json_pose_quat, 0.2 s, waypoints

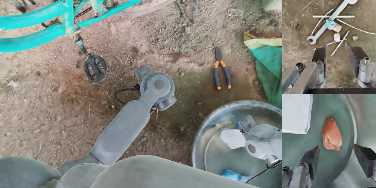R 318 -352 60, 14 -32 -94, 74 -59 32, 54. L 344 79 88, 7 4 -100, 74 -67 2, 27. Camera 100 46 1192, 23 7 -97, 29 -96 0
{"right": {"position": [0.318, -0.352, 0.060], "rotation": [0.178, 0.893, 0.414, -0.002], "gripper": 0.054}, "left": {"position": [0.344, 0.079, 0.088], "rotation": [0.005, -0.913, -0.406, -0.042], "gripper": 0.027}}

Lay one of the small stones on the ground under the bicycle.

{"right": {"position": [0.312, -0.342, 0.095], "rotation": [0.176, 0.893, 0.414, -0.003]}, "left": {"position": [0.351, 0.068, 0.079], "rotation": [0.007, -0.906, -0.423, -0.022], "gripper": 0.025}}
